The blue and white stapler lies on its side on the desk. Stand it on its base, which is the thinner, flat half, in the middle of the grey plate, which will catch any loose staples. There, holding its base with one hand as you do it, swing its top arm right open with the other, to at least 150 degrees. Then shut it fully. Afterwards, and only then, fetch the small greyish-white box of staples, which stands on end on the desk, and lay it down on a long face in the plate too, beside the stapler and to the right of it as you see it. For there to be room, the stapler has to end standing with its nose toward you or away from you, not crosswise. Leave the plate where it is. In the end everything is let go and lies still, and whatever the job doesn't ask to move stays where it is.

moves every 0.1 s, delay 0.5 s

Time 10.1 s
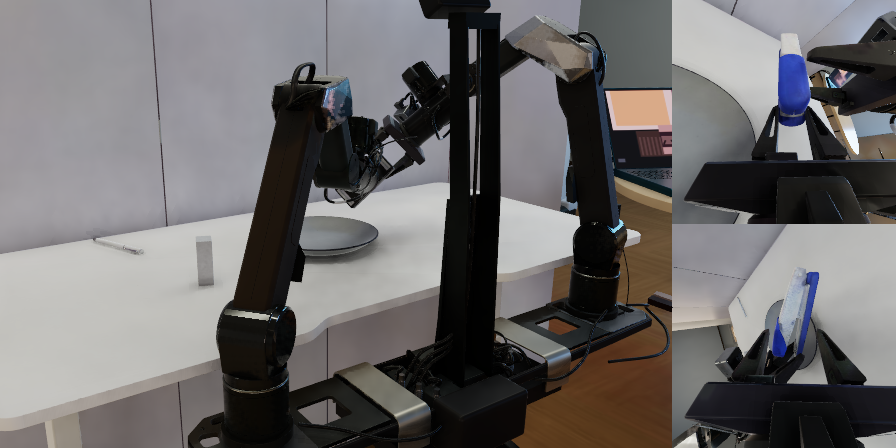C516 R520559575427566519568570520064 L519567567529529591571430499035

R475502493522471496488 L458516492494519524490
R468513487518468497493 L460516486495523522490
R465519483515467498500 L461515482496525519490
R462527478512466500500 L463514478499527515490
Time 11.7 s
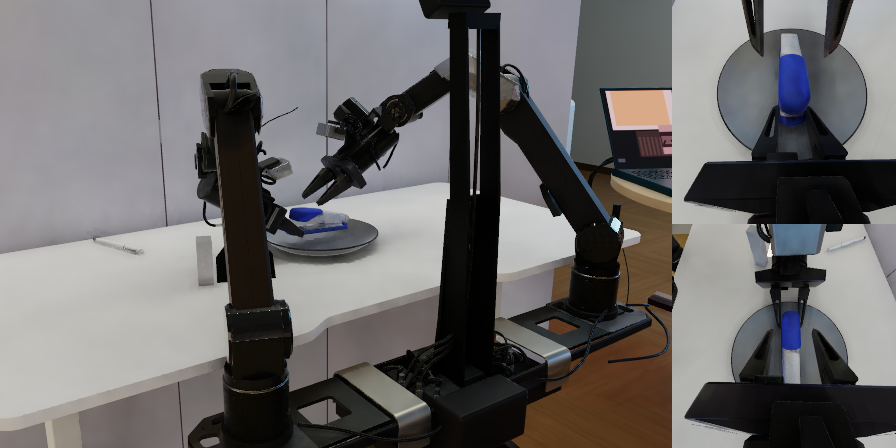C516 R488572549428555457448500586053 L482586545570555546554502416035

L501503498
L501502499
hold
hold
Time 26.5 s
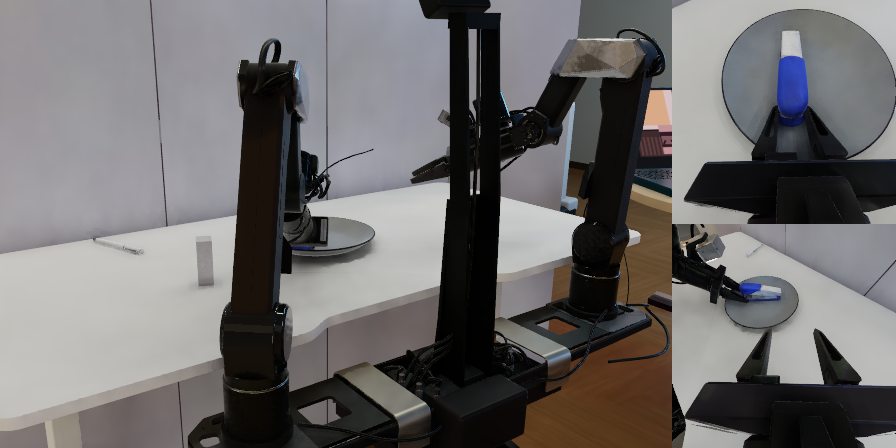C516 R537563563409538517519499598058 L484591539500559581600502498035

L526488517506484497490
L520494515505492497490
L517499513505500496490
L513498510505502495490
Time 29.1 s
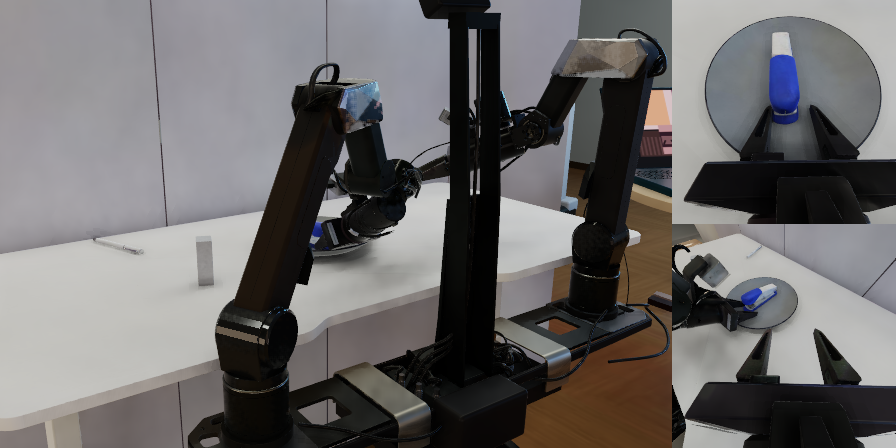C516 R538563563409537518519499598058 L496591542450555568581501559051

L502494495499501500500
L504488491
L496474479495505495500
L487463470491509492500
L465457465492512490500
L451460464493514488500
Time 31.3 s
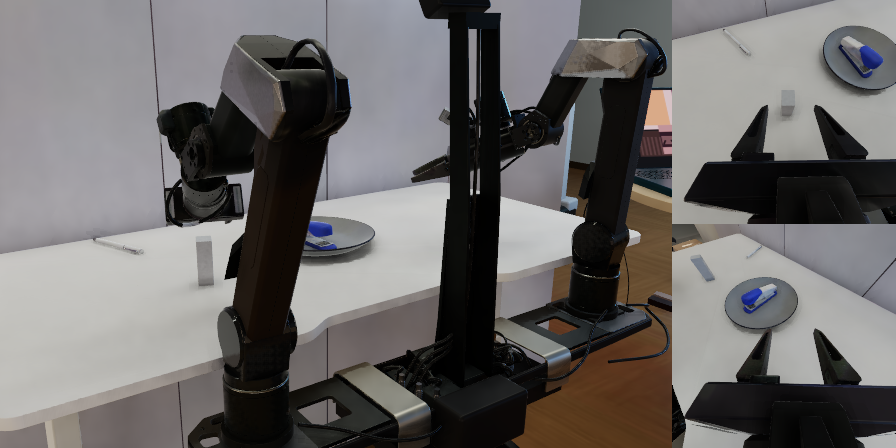C516 R538563563409537518519499598058 L449566493481556581597500523063

L499508502
L499515505500501500500
L497528512498502499500
L496536517498502499500
L497535518497502498500
L499530516496501497500
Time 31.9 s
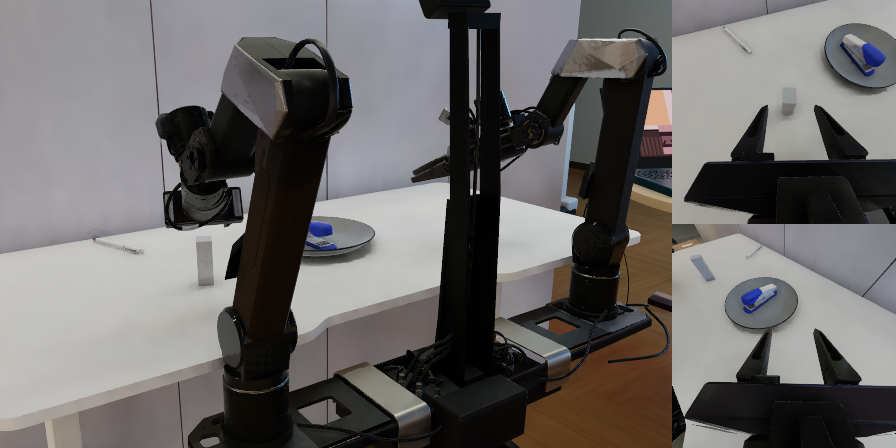C516 R538563563409537518519499598058 L449567492480555581597500523063

L499518511497500498500
L500512506
L500506502499500499460
L500503501499500500460
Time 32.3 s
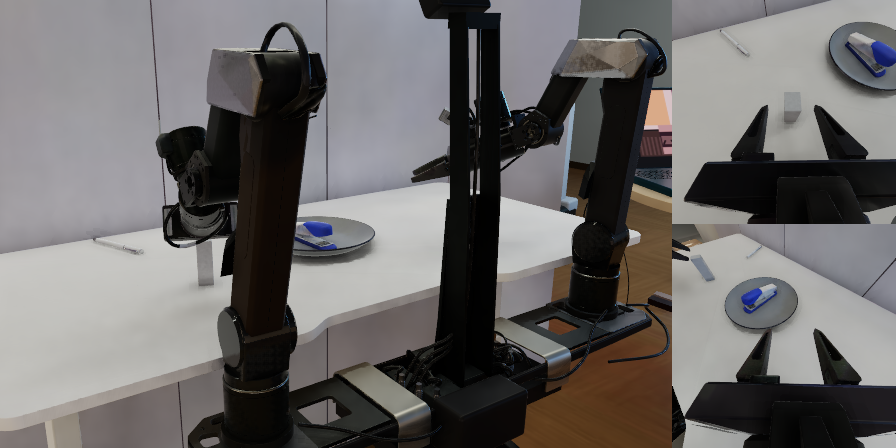C516 R538563563409537518519499598058 L447574498481553583598501521063

L501503500499500500467
L501501500500500500486
L501501500500500499492
L500501500500500500492
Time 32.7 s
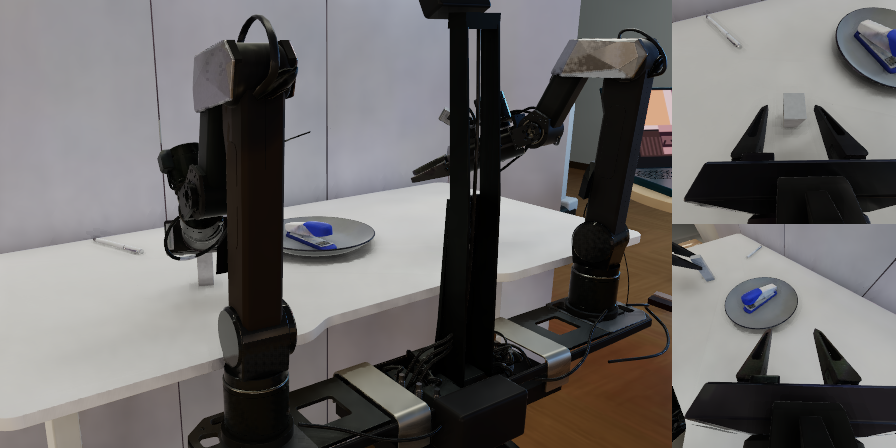C516 R538563563409537518519499598058 L446580502482555581598500521056

L500501500499500500492
hold
hold
hold
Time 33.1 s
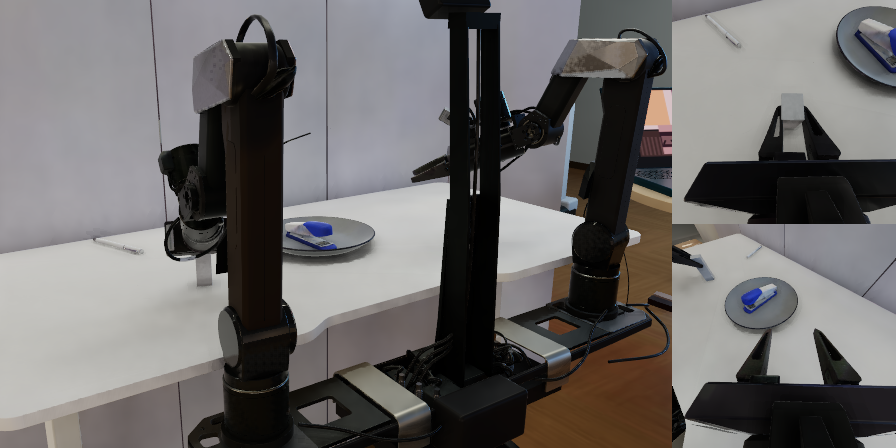C516 R538563563409537518519499598058 L446581502482555581598500521025

hold
L500496502
L500491503500501501490
L504479514497508507490
L508467526496515514490
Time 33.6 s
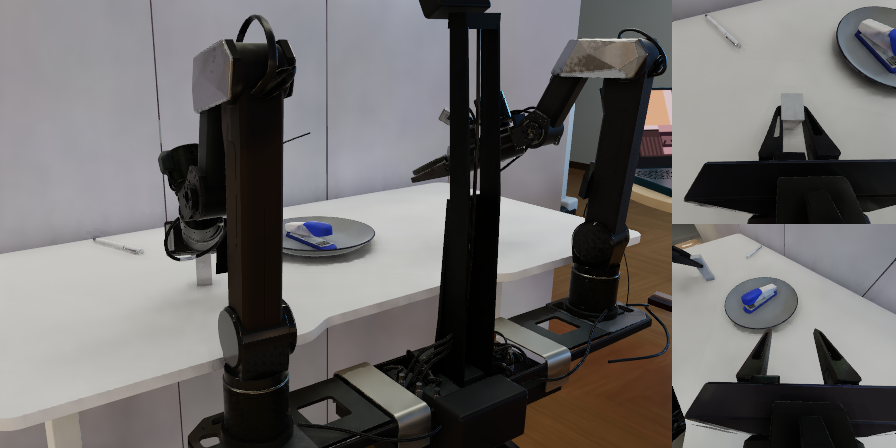C516 R538563563409537518519499598058 L446581502482556581598500521025

L517458542495525523490
L526461551492532529490
L536470554490535530490
L542481554488536531490
L548491550487537532490
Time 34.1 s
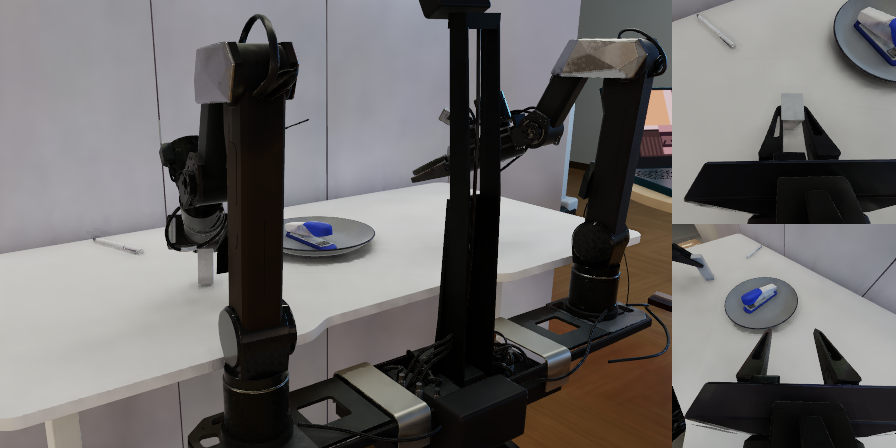C516 R538563563409537518519499598058 L448578504485561578599507513025

L550496548487537532490
L552503542487537532490
L552506538487536533490
L551512531486535533490
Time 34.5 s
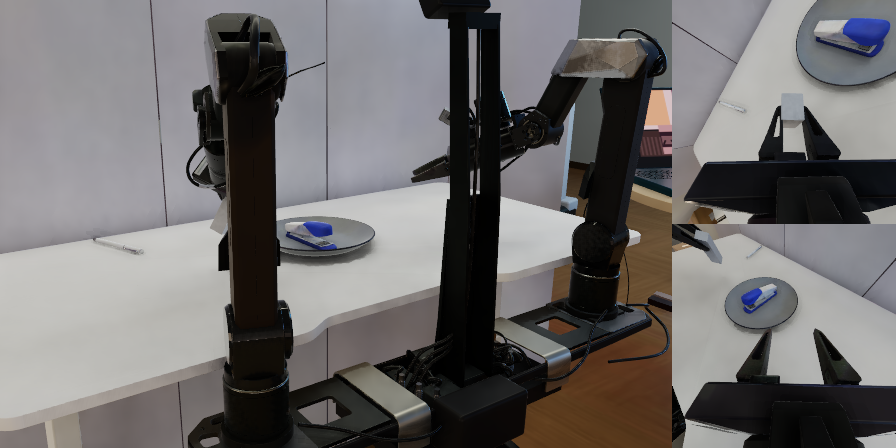C516 R538563563409537518519499598058 L458565522493566575583546467025

L549515528486535533490
L544521522484534534490
L541525519484533535490
L532536519483531533490
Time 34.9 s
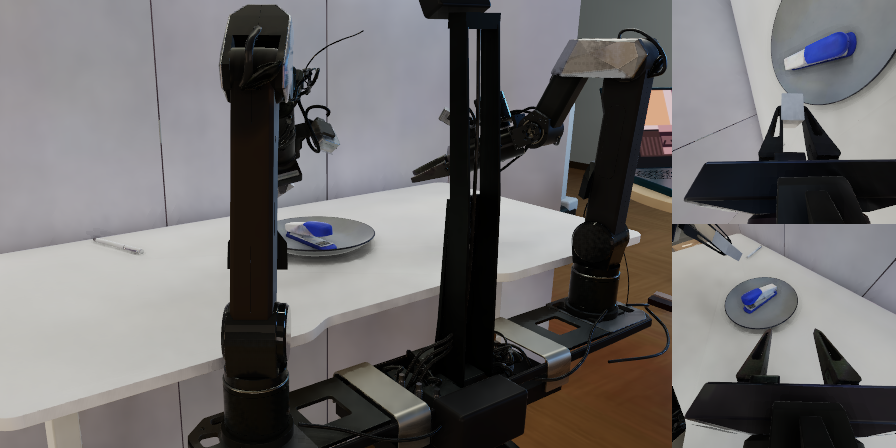C516 R538563563409537518519499598058 L477562538495576565524564427025

L525546520483529532490
L511546519488517521490
L502541516494507510490
L497524511498502504490
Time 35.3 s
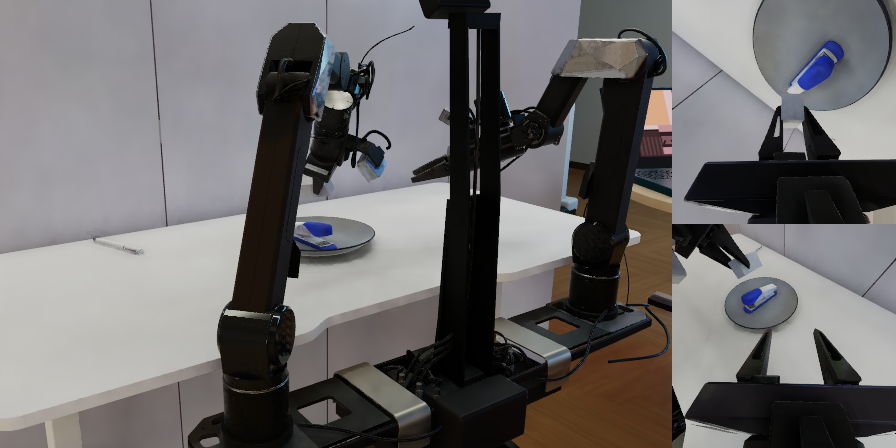C516 R538563563409537518519499598058 L492565545485582555464547420025

L496509507
L497501505
L498499503
L498498502
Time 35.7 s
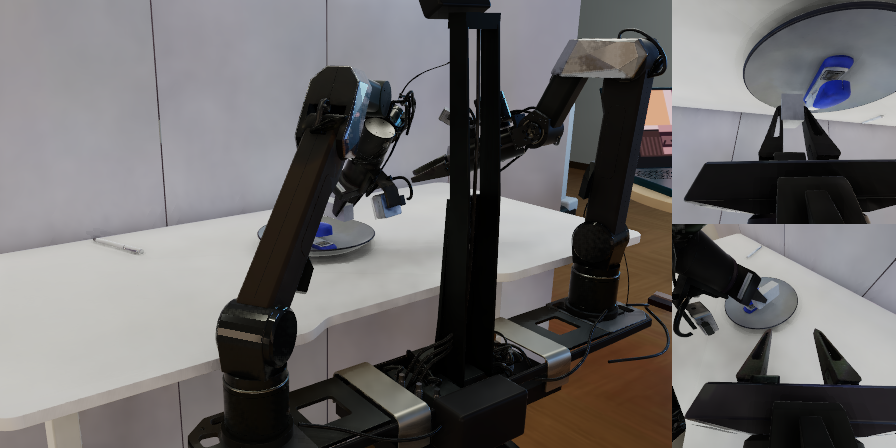C516 R538563563409537518519499598058 L502581552469583546422506437025

L498498503
L498498503
L498498502
L498498501
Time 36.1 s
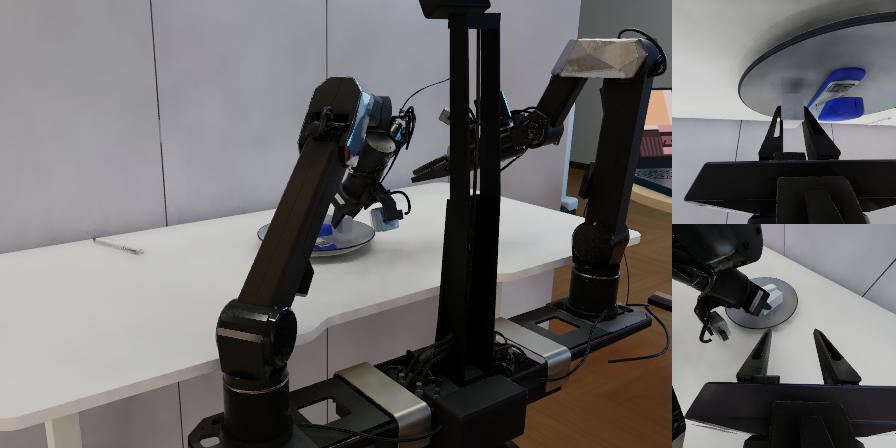C516 R538563563409537518519499598058 L502585554468583545422503438025

hold
hold
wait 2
L499503501
L497506501
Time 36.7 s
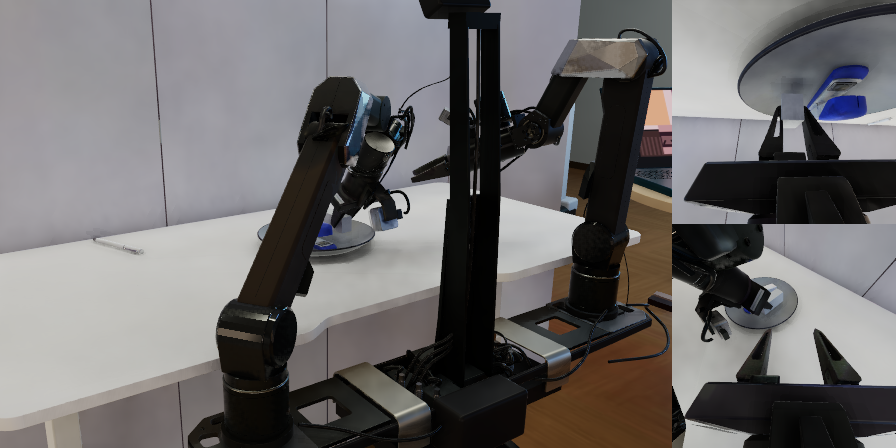C516 R538563563409537518519499598058 L501585555468583546422504438025

L497510500
L497512500
L499509500
L500506499
L500502499500501500514
L500502499499501500510
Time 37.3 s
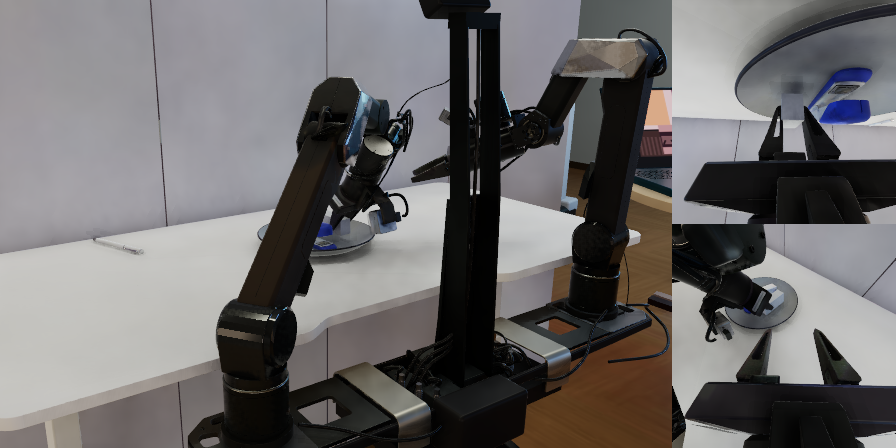C516 R538563563409537518519499598058 L501587555467583546422504438025

L500502499499500500506
hold
hold
hold
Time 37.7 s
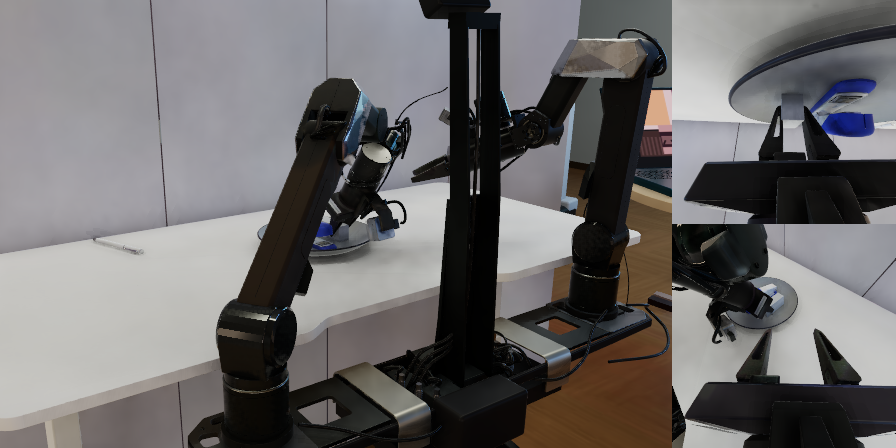C516 R538563563409537518519499598058 L500590555467582546422504438026

hold
hold
hold
hold
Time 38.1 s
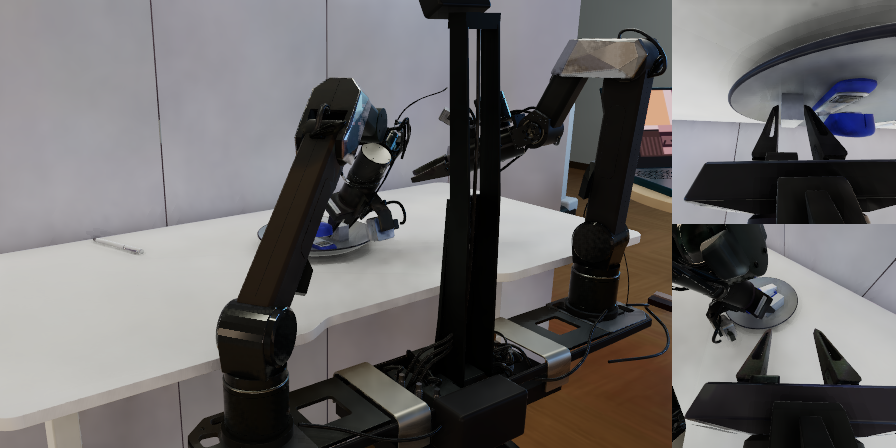C516 R538563563409537518519499598058 L500590555467582547421504438035

L501498499
L502496497
L506486493
L510477488
L516460483
L519449479
L516455485
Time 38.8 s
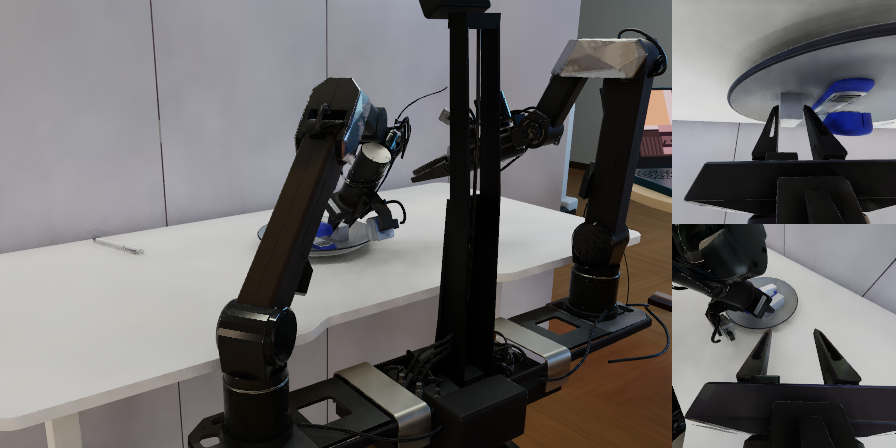C516 R538563563409537518519499598058 L500589555467583546422503438035

L512468491
L505486496
L502499500
L501503500
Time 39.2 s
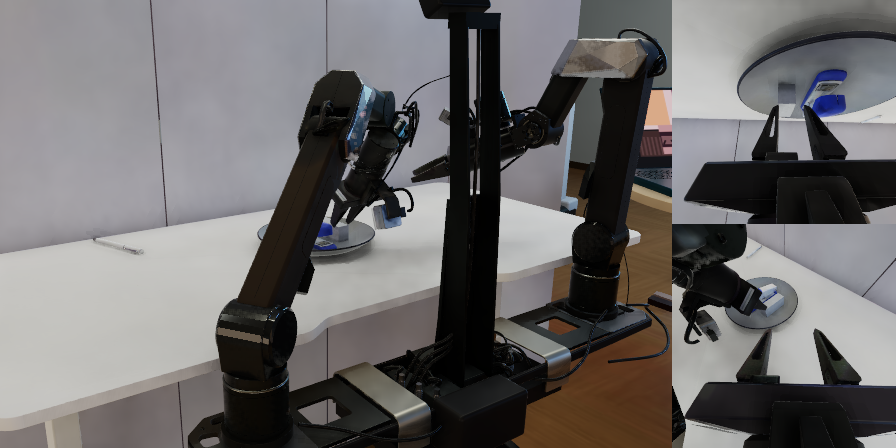C516 R538563563409537518519499598058 L503581549466583544422502437035

L501502500
hold
hold
hold
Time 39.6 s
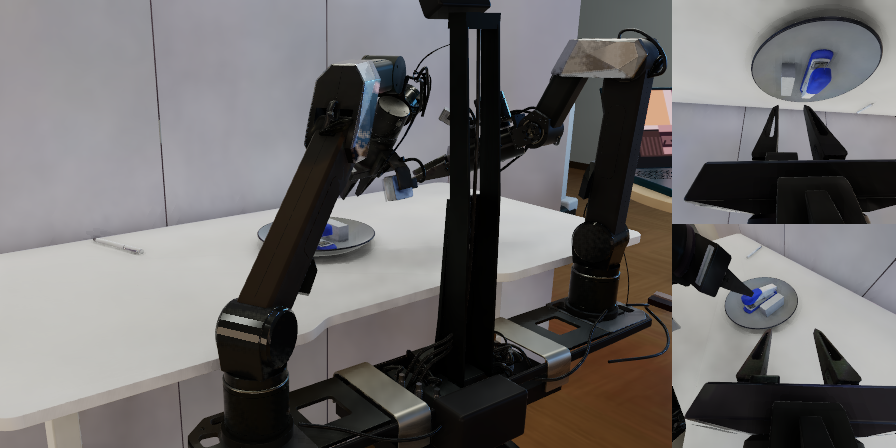C516 R538563563409537518519499598058 L506569546468582547422504438035

hold
hold
hold
hold
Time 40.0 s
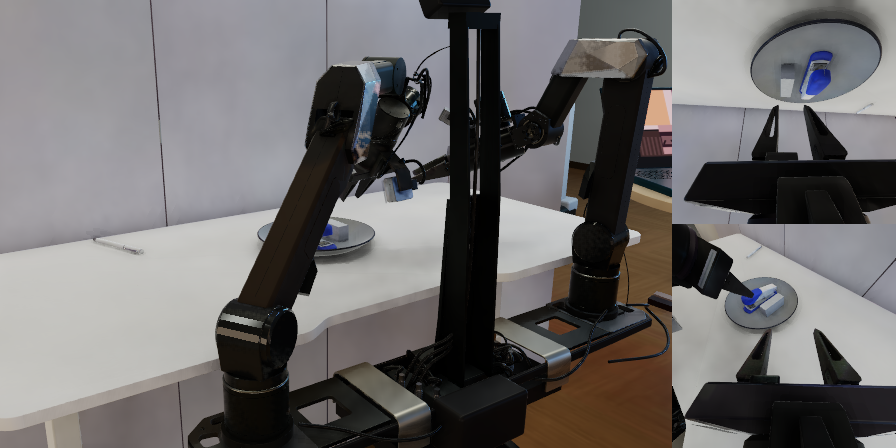C516 R538563563409537518519499598058 L506569545468583546422504438035

hold
hold
hold
hold
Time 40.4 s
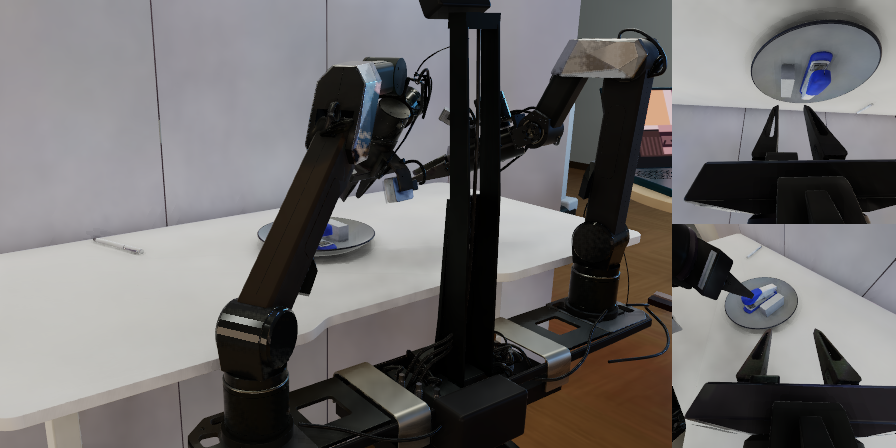C516 R538563563409537518519499598058 L507569545467583546422504438035

hold
hold
hold
hold
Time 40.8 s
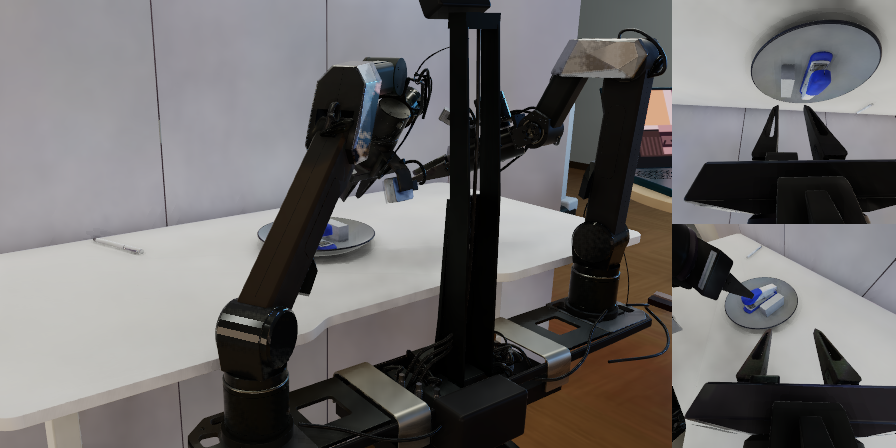C516 R538563563409537518519499598058 L507569545467583546422504438035

done
